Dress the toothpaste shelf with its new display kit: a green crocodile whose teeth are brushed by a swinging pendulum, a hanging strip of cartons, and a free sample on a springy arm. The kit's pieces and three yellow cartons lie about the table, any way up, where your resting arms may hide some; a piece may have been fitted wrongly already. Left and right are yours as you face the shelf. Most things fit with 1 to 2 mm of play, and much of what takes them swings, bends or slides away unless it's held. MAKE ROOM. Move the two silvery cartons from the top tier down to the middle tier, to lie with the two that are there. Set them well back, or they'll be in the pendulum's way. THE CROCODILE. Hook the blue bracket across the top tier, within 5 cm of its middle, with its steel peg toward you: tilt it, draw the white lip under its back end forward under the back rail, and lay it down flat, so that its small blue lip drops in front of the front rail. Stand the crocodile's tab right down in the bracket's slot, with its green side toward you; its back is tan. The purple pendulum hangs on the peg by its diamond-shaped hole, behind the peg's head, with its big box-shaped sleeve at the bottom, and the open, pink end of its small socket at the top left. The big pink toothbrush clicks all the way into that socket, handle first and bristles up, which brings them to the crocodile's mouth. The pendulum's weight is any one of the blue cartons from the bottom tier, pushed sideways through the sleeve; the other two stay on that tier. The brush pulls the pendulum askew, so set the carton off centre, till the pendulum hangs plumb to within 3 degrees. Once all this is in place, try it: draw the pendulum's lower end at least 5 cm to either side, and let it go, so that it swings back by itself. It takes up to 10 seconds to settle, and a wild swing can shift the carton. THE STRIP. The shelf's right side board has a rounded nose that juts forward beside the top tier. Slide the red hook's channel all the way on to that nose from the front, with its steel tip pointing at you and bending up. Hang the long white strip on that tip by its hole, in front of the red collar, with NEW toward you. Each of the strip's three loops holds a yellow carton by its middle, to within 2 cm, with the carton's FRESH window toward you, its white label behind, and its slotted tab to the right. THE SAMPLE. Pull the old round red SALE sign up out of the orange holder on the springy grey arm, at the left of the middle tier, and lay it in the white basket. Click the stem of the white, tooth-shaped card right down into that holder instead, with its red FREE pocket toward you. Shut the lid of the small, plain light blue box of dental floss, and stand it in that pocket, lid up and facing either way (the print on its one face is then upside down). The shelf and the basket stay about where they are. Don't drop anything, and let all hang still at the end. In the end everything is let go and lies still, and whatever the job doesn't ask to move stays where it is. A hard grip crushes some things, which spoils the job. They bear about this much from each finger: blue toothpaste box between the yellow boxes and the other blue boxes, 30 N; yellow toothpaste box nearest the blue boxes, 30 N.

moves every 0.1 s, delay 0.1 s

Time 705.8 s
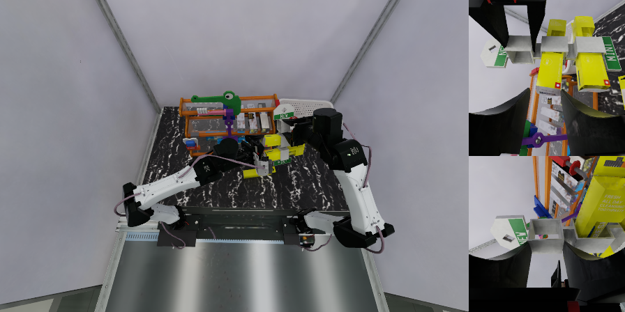C560 R550638364478553582510584447047 L528645346584513552515587453048

R504494508504503500490 L499508486498504503500
R503495507503502500490 L499509486498504504500
R502495507503502501490 L500510486498504504500
R502494506503502501490 L501510486498504504500
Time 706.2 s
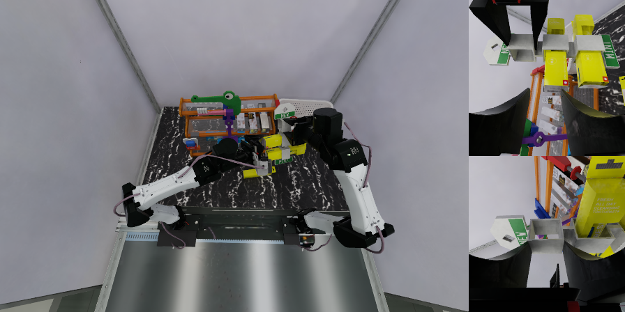C560 R551637364480553582511585448047 L528644346584513553516587454048

R502494506503502501490 L500510486498504504500
R502494506503502501490 L500510486498504504500
R502494506503502501490 L500510486498504504500
R502494506503502502490 L501510486498504504500
R502494506503502502490 L501510486498505504500
R501494506503502502490 L501510486498505504500
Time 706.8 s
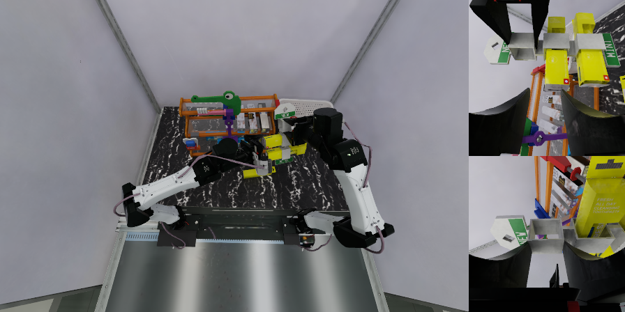C560 R551637364480553583511585448047 L528644346584513553516587454048

R500495505503502502490 L501510486498505504500
R500495505503502502490 L501510485498505504500
R500495505503501502490 L502510485498505504500
R500496505502501502490 L502510485498505504500
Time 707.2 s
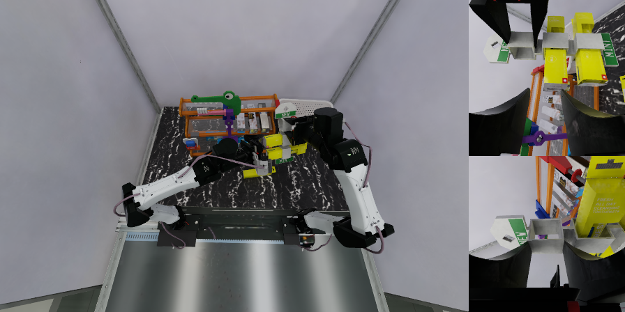C560 R552637365481552583511585449047 L528644346584513553516587454048

R499496504 L501510485498505504500
R499496504 L501510486498505504500
R499496504 L489510481497505504500
R500496504 L476510476496504504500
R511499509505494503490 L476525479489505502518
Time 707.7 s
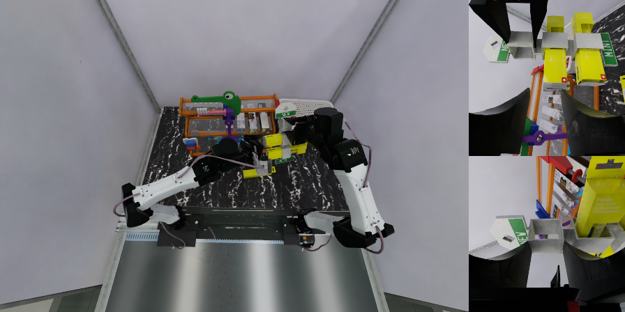C560 R552637365481552583510585449047 L526644345584512553516587454048

R522501514507487504490 L482540484482507501518
R528504517509481504490 L493558493475508500514
R520504511511474504490 L503570496471509500500
R500499503511472504490 L508559491475510500500
